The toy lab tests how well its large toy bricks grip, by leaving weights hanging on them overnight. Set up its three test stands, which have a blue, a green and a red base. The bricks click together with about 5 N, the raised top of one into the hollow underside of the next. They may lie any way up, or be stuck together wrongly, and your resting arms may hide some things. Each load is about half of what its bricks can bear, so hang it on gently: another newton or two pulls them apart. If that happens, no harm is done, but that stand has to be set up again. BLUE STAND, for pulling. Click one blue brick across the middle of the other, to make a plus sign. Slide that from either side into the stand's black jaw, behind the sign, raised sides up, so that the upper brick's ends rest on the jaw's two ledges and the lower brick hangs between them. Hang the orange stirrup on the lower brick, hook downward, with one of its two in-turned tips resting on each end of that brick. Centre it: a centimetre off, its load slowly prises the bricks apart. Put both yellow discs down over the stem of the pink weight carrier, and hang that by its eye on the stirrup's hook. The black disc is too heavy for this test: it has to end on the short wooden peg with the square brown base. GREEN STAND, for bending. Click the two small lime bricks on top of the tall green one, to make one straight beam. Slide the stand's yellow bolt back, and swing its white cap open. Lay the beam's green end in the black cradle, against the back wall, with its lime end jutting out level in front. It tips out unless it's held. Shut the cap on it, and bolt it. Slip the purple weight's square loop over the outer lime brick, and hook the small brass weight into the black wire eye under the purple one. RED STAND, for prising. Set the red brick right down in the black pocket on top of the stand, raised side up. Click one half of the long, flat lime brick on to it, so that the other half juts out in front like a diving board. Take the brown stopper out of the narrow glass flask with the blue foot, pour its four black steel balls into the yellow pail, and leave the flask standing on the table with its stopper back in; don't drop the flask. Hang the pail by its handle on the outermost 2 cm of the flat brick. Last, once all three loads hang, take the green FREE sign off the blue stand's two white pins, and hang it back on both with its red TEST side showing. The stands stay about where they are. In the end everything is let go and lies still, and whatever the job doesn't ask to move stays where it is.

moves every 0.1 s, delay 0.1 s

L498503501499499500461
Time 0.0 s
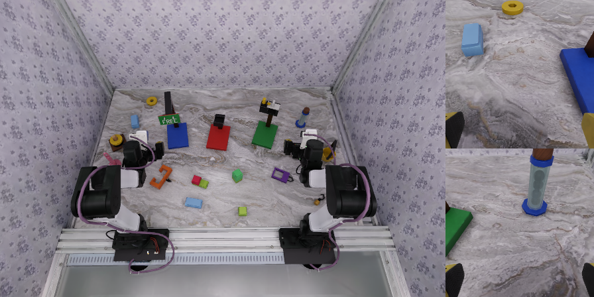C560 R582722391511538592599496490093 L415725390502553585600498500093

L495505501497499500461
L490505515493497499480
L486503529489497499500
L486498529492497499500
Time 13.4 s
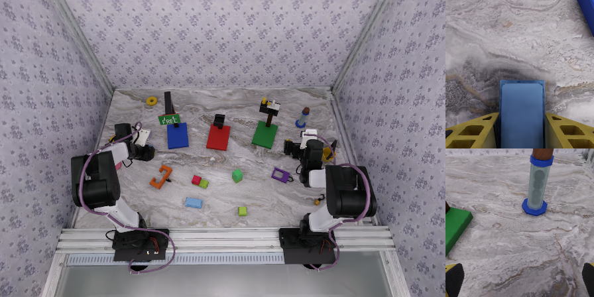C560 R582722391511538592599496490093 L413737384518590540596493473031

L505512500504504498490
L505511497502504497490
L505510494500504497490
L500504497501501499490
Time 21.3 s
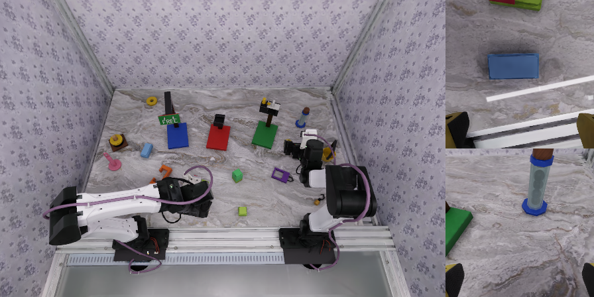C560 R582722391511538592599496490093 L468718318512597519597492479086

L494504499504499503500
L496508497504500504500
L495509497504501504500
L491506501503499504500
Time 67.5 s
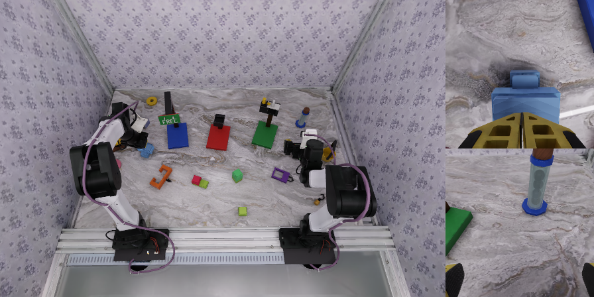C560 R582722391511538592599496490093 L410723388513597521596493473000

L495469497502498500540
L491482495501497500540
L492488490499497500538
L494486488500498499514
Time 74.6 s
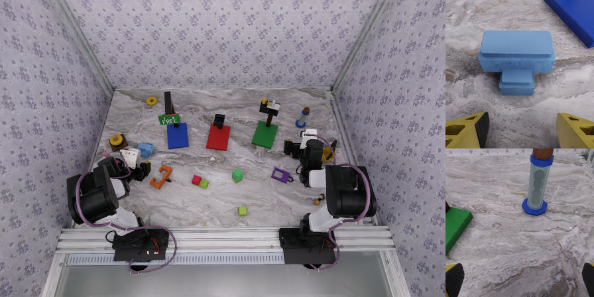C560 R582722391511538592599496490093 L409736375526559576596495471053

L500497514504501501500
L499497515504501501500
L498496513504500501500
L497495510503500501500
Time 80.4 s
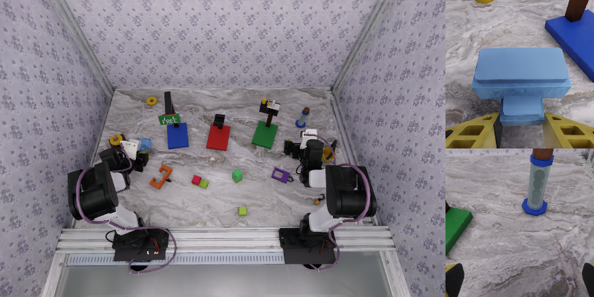C560 R582722391511538592599496490093 L409728383525555580596499471031

L501494468494505499490
L505502462493506498490
L505504458493506498490
L505506456493506497490
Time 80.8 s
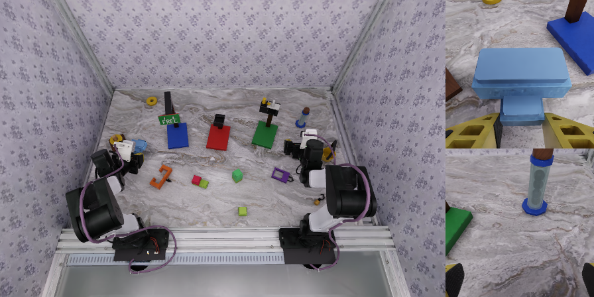C560 R582722391511538592599496490093 L406724376524557579596499471031

L509505452493506497490
L512504451494506496490
L517504451495506495490
L520505452496506494490
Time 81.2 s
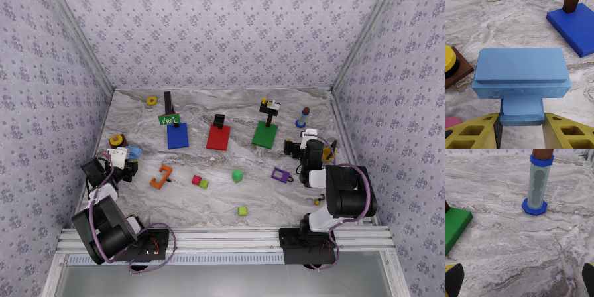C560 R582722391511538592599496490093 L403720366523558578596501471031

L521499459497507495490
L520491465499508496490
L523486470499510495490
L524480473500511495490
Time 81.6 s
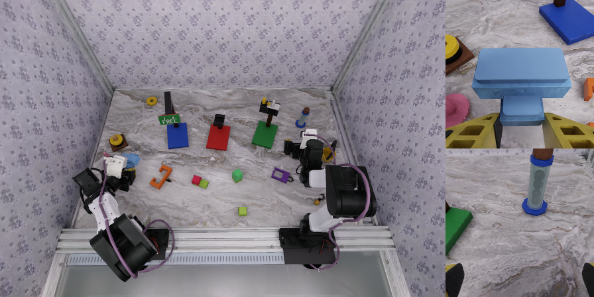C560 R582722391511538592599496490093 L404718357524559577595501470031

L525475479500514494490
L527474482499515493490
L529470489499518492490
L530468494499520492490
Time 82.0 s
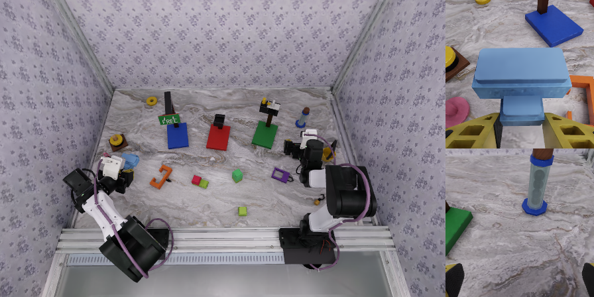C560 R582722391511538592599496490093 L407708354531559575591502460031

L526469499499520493490
L523470502498520493490
L519471507498520494490
L517469511498521494490
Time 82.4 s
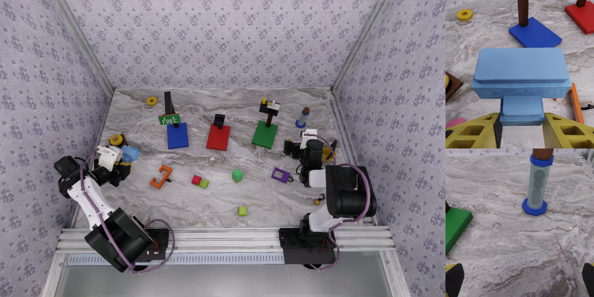C560 R582722391511538592599496490093 L408698358543561567583501445031

L516471516498522494490
L517474518498522494490
L518478519498522493490
L519480519498522493490
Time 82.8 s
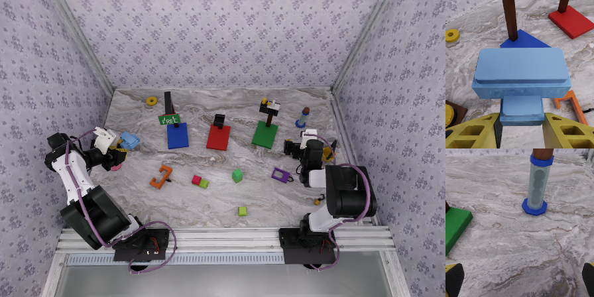C560 R582722391511538592599496490093 L407692368554563557572502430031

L520483521497522492490
L521486522497522492490
L524490522497522491490
L525493520496522491490
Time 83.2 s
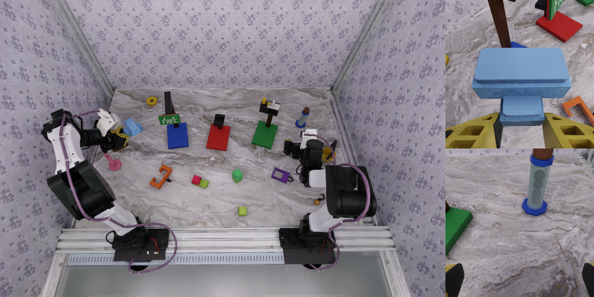C560 R582722391511538592599496490093 L409688381564564543555502416031

L527498517495520490490
L527500515495519490490
L523499502494513490490
L522499500494512490490
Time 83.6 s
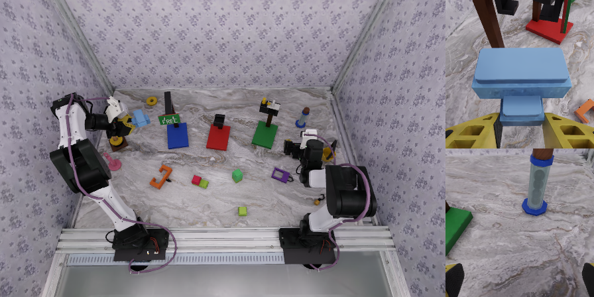C560 R582722391511538592599496490093 L414691395571564528534502406031

L522498498494510490490
L521498500495510490490
L521500498493509490490
L519499495493507490490
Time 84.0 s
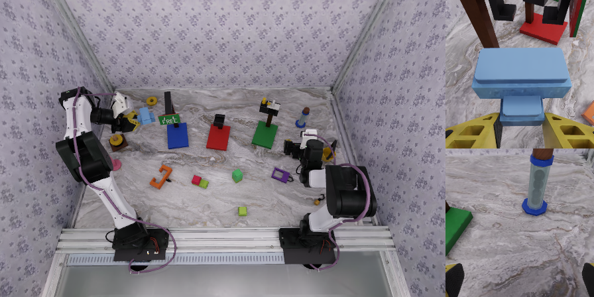C560 R582722391511538592599496490093 L417693399574564521525502403031

L517497494493506490490
L516496491493504490490
L512495492494502491490
L509495493494500491490
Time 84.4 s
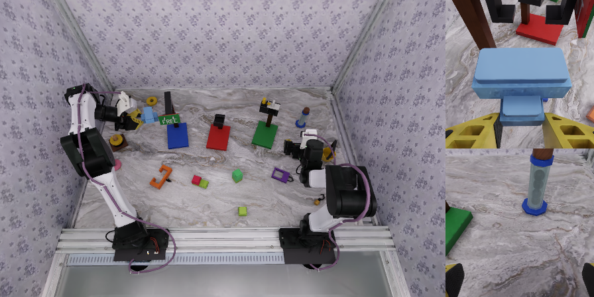C560 R582722391511538592599496490093 L419694401575564517520502402031

L508494493495499491490
L509494495495499492490
L510493497495499492490
L510493497496500492490
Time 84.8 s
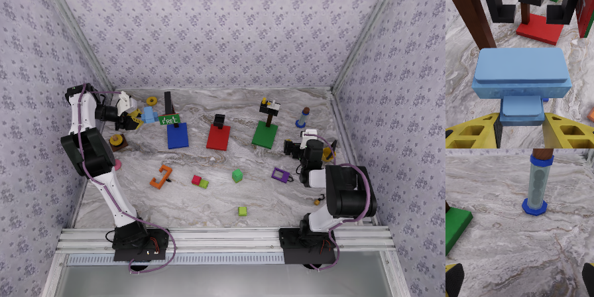C560 R582722391511538592599496490093 L419694401575564517520502402031

L509494496496500492490
L508495494495499492490
L508495494495499491490
L508495494495499491490
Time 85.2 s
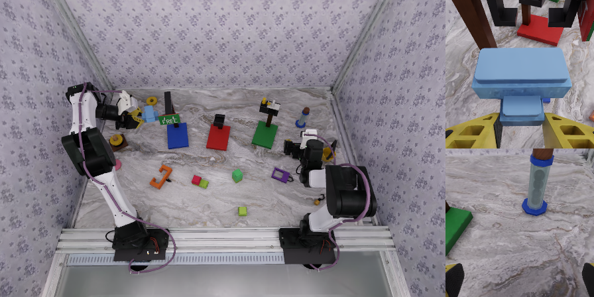C560 R582722391511538592599496490093 L420694402575564518520503402031

L508495493495499491490
L508495493494499492490
L507496493494499492490
L507496493494499492490
L508495493495499492490
L508496493495499492490
L508496493495499492490
L508495493494499491490
L508495492494499491490
L508495492494499491490
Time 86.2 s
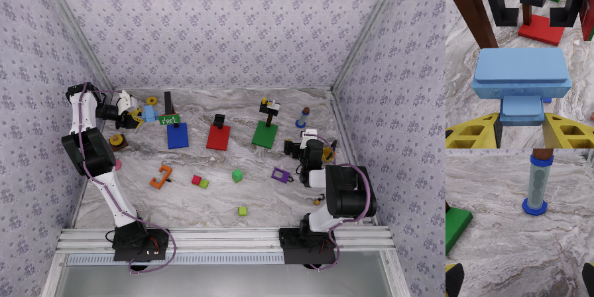C560 R582722391511538592599496490093 L420694403575564518520504402031

L508495492494499491490
L508496492494499491490
L508495492494499491490
L507496492494499492490
L507497492494499493490
L507498492493500493490
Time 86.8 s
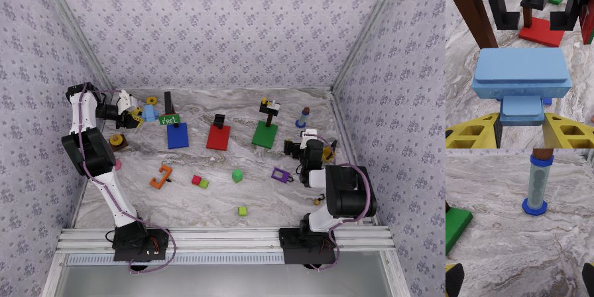C560 R582722391511538592599496490093 L420693403576563518520504402031

L506498491493500493490
L506497491493499493490
L507496491494499493490
L507495490494500493490
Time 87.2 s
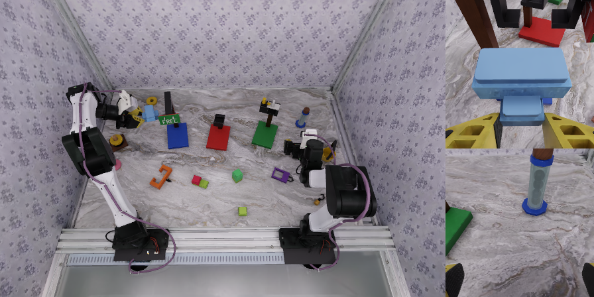C560 R582722391511538592599496490093 L420694403576563518520504402031

L507495490494499493490
L507495490494500493490
L507495490494500493490
L507495490494500494490
L507495490494499493490
L507495490494499493490
L507495490494500494490
L507495490494500494490
L507495490494500494490
L507495490494500494490
L507495490494500494490
L506496491494500494490
L505497492495499495490
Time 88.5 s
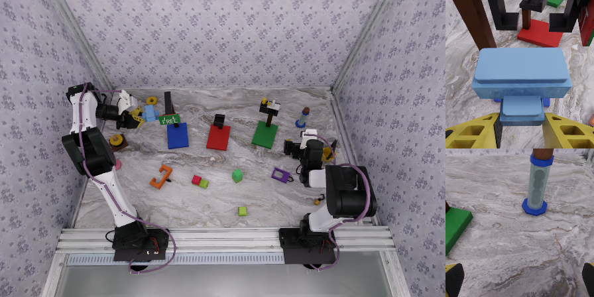C560 R582722391511538592599496490093 L421693402577561517521501402031

L503498495497500497490
L502499496497500498490
L502499496497500498490
L502500496
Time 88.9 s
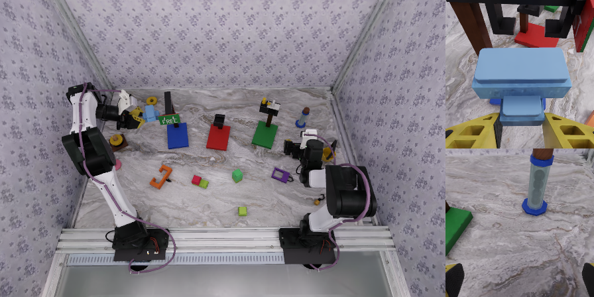C560 R582722391511538592599496490093 L421693401578560516521499402031

L501500497
L501500497
L501500497
L501500497
L501500497
L501500498
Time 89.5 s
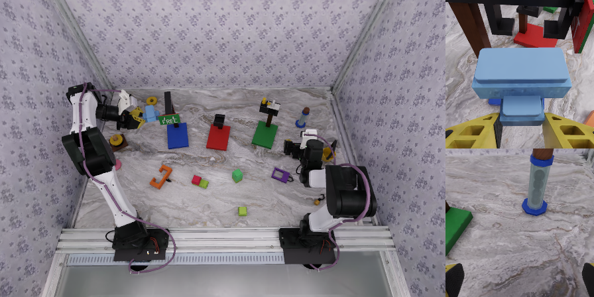C560 R582722391511538592599496490093 L422693401579560516521498402031

hold
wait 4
L504500500501501499490
L507500501
L509501501501502499490
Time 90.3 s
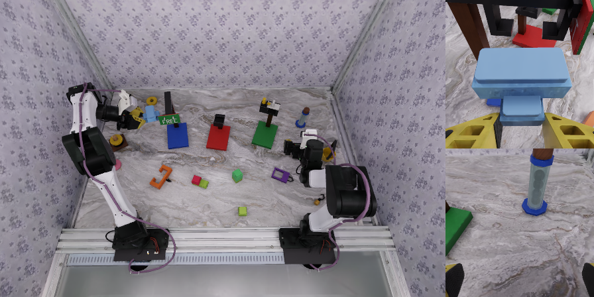C560 R582722391511538592599496490093 L422693401579559515521497402031

L511502502
L511502502501503499490
L510503503501503499490
L507503503
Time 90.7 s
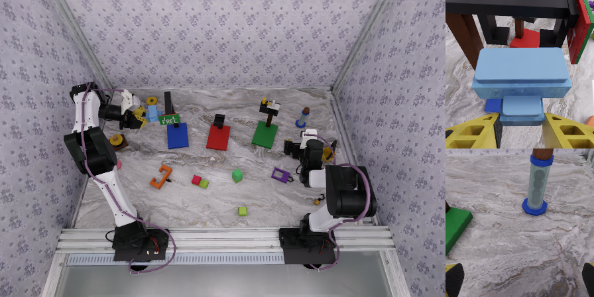C560 R582722391511538592599496490093 L425693401581558513518497402031

L504502502
L502500502
L501500502
L501500502
L501500501
L501500502
L501500502
L501500502
L501500501
L501500501
hold
L501500501
hold
L501500501
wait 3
L503500502
L506500503
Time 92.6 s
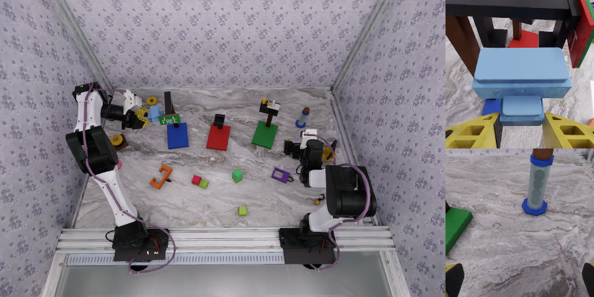C560 R582722391511538592599496490093 L427693401581557512517497401031

L508500503501501500490
L506500502
L502500502
hold
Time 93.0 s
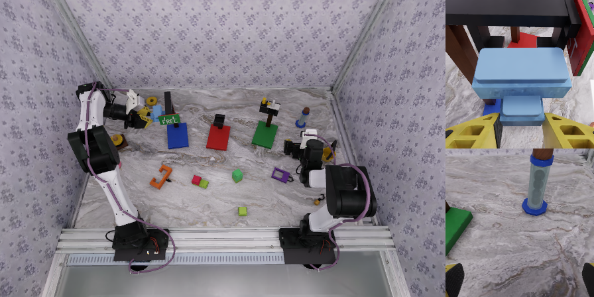C560 R582722391511538592599496490093 L429693402581557511514498401031

L498500502
L498500502
L498500502
L498500501
L498500502
L498500502
L498500501
L498500501
L498500501
L498500501
L498500501
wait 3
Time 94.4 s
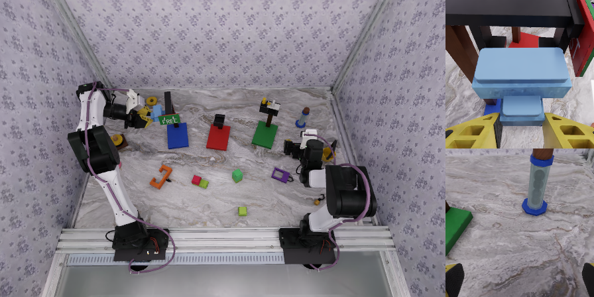C560 R582722391511538592599496490093 L429693402581557511515498401031

hold
hold
hold
hold
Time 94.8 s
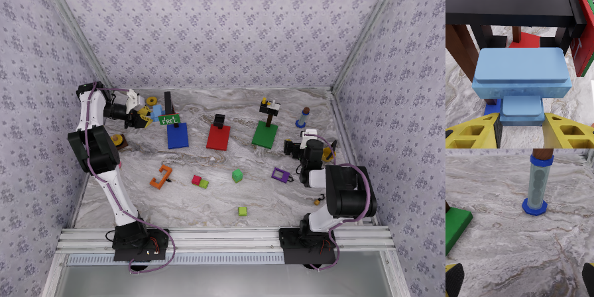C560 R582722391511538592599496490093 L429693402581557511515498401031

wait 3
L503499501
L506499502
L507499502
L509497503501501500490
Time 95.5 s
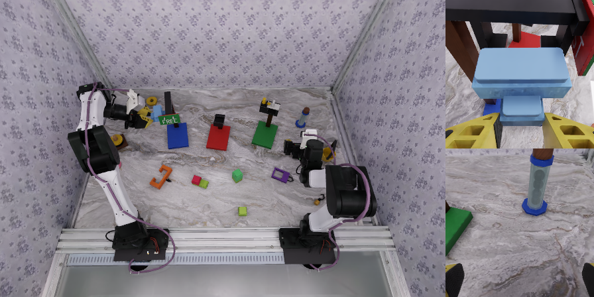C560 R582722391511538592599496490093 L429694403581557511516497401031

L510496503
L512495503503502500490
L500500500500500500490
hold
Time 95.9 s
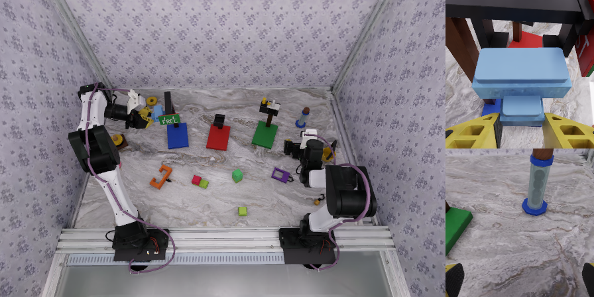C560 R582722391511538592599496490093 L429695403581557511517496402031

hold
hold
hold
L500500500
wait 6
L501499500
L502498500
L502497499
L503497499
L504496499
L504495499501501500490
L504495499
L504495499
L504495499
L504495499
L504495499
L504495499
L503495499
L503495499
L503495499
L503495499
L503495499
L503496499
L503496499
L503497499
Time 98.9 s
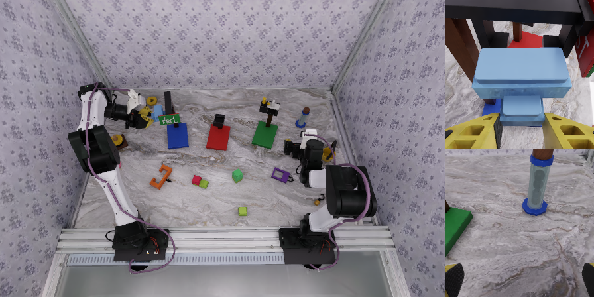C560 R582722391511538592599496490093 L430695403581557511517496401031

L503497499
L503497499
L503497499
L503497499
L502497499
L502497499
L501497499
L500498499
L500498499
L500498499
L500497499
L500498499
L500498499
L500498499
L500498499
L500498499
L500498499
hold
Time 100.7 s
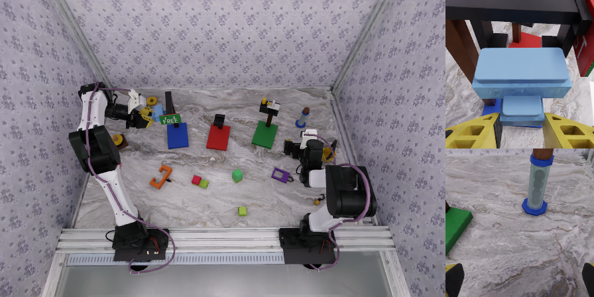C560 R582722391511538592599496490093 L430694403581557511516496401031

hold
L496502501
L494504501
L494504501
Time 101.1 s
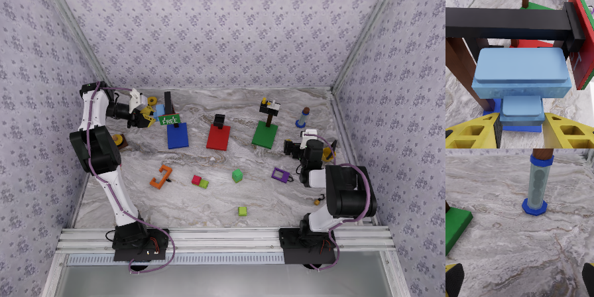C560 R582722391511538592599496490093 L432693402582556511515498401031

L494504501
L494504501
L494504501
L494504501
L494504501
L495504501
L496504501
L496504501
L496504501
L496504501
L496504501
L496504501
L496504501
L497503501
L497503501
L498503501
L499503500
L499503500
L499503500
L499503501
L499503500
L499503500
L499503500
L499503500
L499503500
L499503501
L499503500
L499503500
L499503500
L499503500
L499503500
L499503500
L499503501
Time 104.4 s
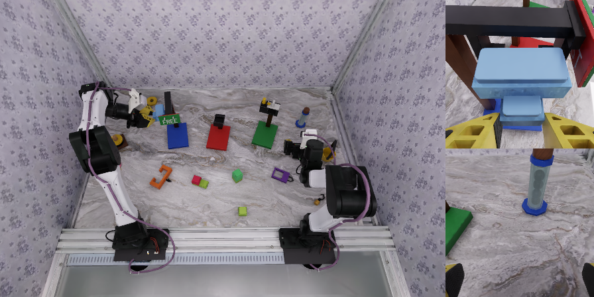C560 R582722391511538592599496490093 L431693402582557511515497401031

L500502501
L500502501
L502502501
L503501502
L505502503
L507503504501501499490
L507503504
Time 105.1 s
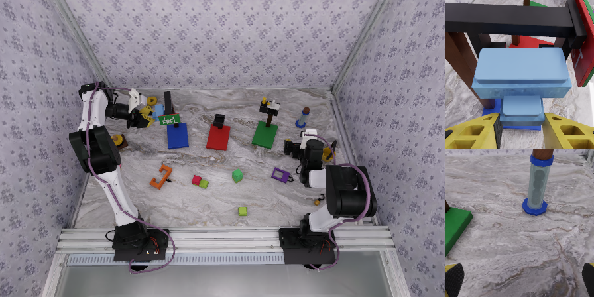C560 R582722391511538592599496490093 L431693402582557511516496401031

L505503504
L505503504
L505503503
L505503503
L505503503
L505503503
L505503503
L505502503
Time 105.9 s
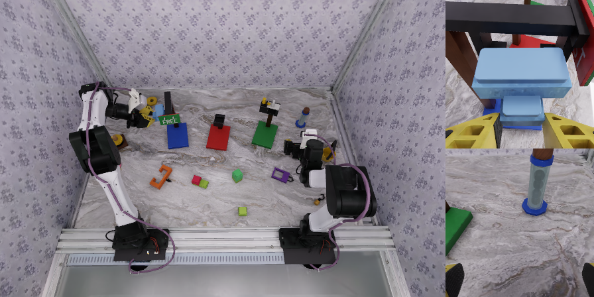C560 R582722391511538592599496490093 L431693403581557511516497401031

L505502503
L505501502
L505502502
L505502502
L505501502
L505501503
L505501503
L505501503
L505501502
L505501503
L504501502
L504501502
L504501502
L504501502
L504501502
L504501502
L503501502
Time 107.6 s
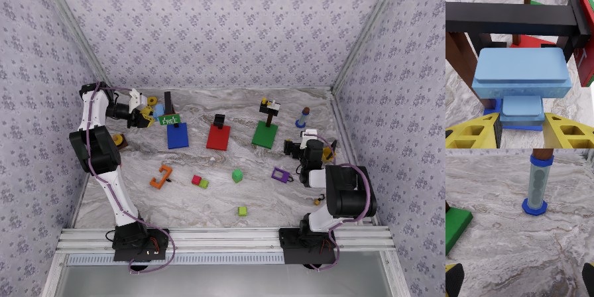C560 R582722391511538592599496490093 L432693403581557511515497401031

L502501502
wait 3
L503501502
L506501502
L508501503501501499490
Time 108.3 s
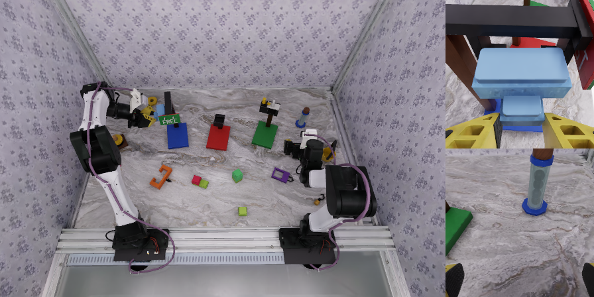C560 R582722391511538592599496490093 L432694403582557511515498401031

L509500503
L511499504501502500490
L500500500500500500490
L500500500
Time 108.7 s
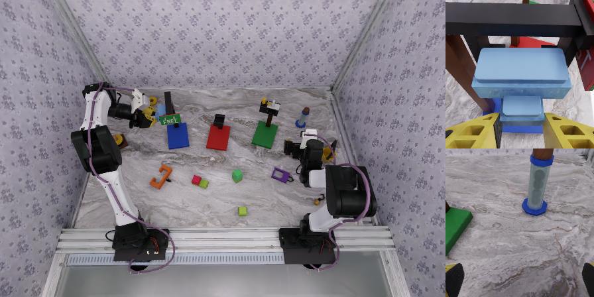C560 R582722391511538592599496490093 L434694403582557510514497401031

hold
hold
hold
L500499500
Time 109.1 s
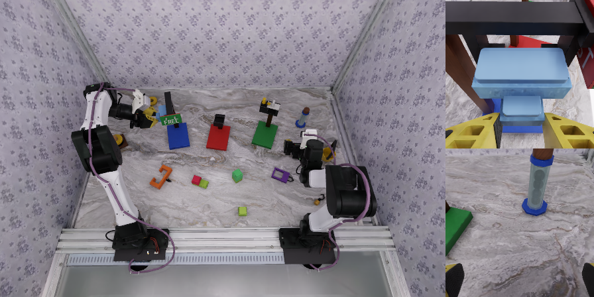C560 R582722391511538592599496490093 L434695403582557510514496401031

L500499500500500500490
hold
L500498500
L500498500
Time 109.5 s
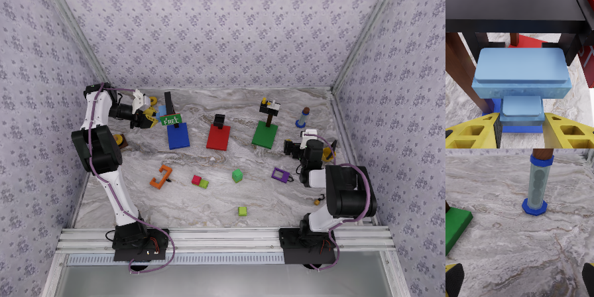C560 R582722391511538592599496490093 L434695403582557510515496401031

L500498500
L500498500
L500498500
L500498500
L500498500
L500498500
L500498500
L500498500
L500498500
L500498500
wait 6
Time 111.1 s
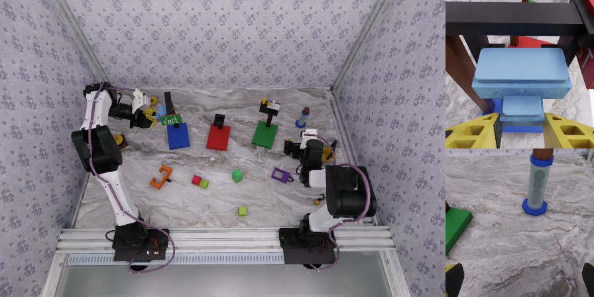C560 R582722391511538592599496490093 L434694403582557510514496401031

hold
L501500500
L502499500
L503499500500500498490
L504498500
L505498500
L505497500501501497490
L505497500
L505497500
L505497500
L505497500
L505498500
L505498500
L504499500
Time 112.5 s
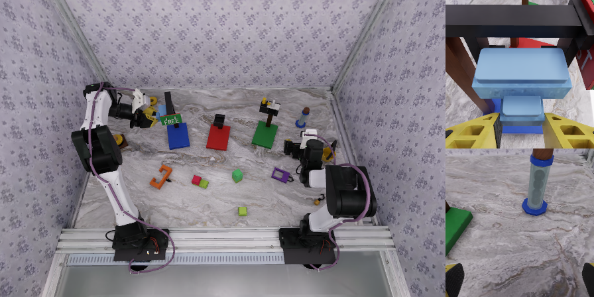C560 R582722391511538592599496490093 L434694403582556510514497401031

L504499500
L504499500
L504499500
L504499500
L504499500
L503500500
L502500500
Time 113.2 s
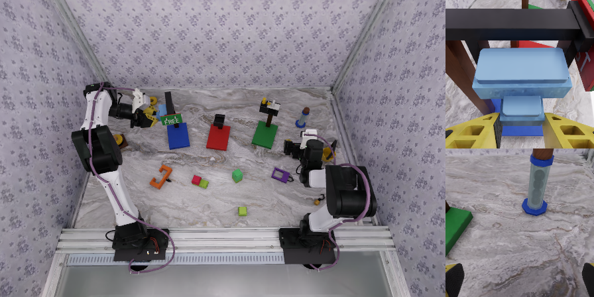C560 R582722391511538592599496490093 L436693403584553510514497401031

L497504500
L494504500
L494504500499499502490
L494504500
L494504500
L494504500499499502490
L494504500
L494504500
L495504500
L495504500
L495504500
L495504500
L495504500
L495504500
L496504499
L496503499
L496503499
L496503499
L496503499
L496503499
L496503499
L496503499
L496503499
L496503499
L497503499
L497503499
L497503499
L497503499
L497503499
L497503499
L497503499
L497503499
L498503500
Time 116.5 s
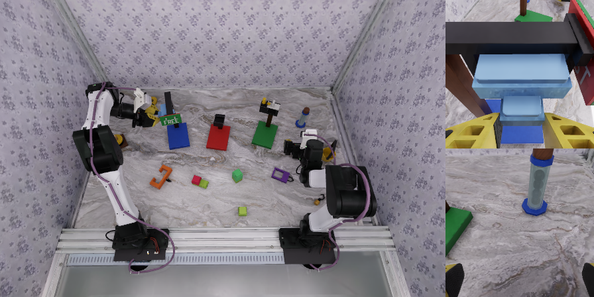C560 R582722391511538592599496490093 L437693403584553509513497401031

L499503500
L500502500
hold
hold
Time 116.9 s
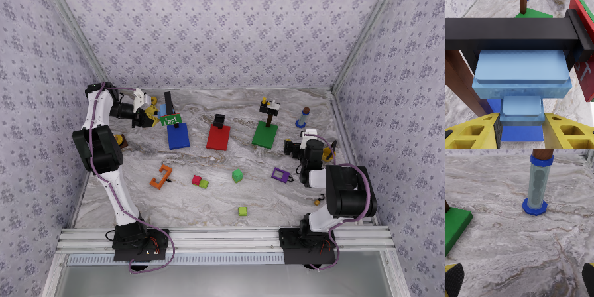C560 R582722391511538592599496490093 L436693403583554509513497401031

L502502501
L505502502499500501490
L507502503
L509503504499500502490
L507502504
L507502504
L506502504
